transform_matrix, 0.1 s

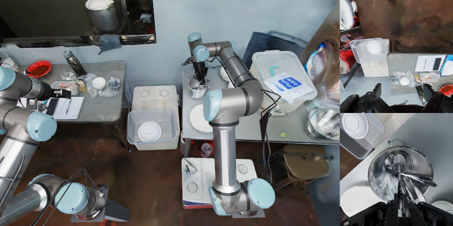R 698 -246 147, -23 -25 -94, 74 -68 0, 13. L 382 461 424, 48 2 -88, 1 100 3, 88. Camera -133 -27 1054, 55 0 -84, -2 -100 -2
right matrix: 0.638 0.735 -0.228 0.698 0.692 -0.678 -0.250 -0.246 -0.338 0.002 -0.941 0.147; gripper: 0.013
left matrix: -0.879 0.006 0.478 0.382 0.018 1.000 0.021 0.461 -0.477 0.027 -0.878 0.424; gripper: 0.088

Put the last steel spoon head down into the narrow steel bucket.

right matrix: 0.654 0.735 -0.177 0.690 0.708 -0.678 -0.198 -0.254 -0.266 0.004 -0.964 0.142; gripper: 0.034
